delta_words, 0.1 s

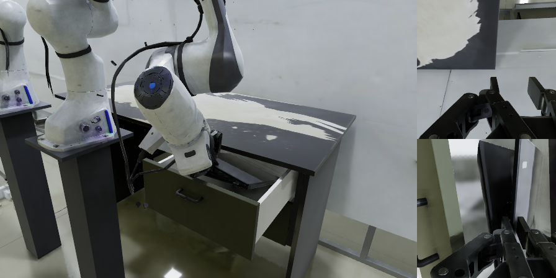R 19 343 647, 29 73 62, 52 -66 54, 13. L -606 -51 1435, 31 86 40, -81 2 59, 40. Camera 665, 1 39 92, 100 -3 0

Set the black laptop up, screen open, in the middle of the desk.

R right 0 close 8 L left 6 away 2 ccw 1 tipleft 2 open 1
